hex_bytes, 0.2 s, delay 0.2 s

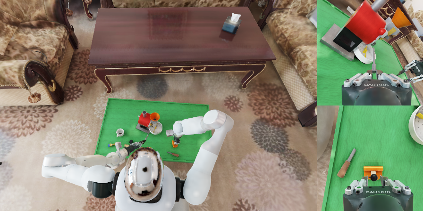R 171 1385 470, 0 100 0, -14 0 99, 33. L -79 1340 461, 70 40 59, 65 -71 -28, 10. Camera 1651, 2 86 51, 100 -2 0

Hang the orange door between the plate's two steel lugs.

8038017F58027E5800CF8800800800800800800FFF
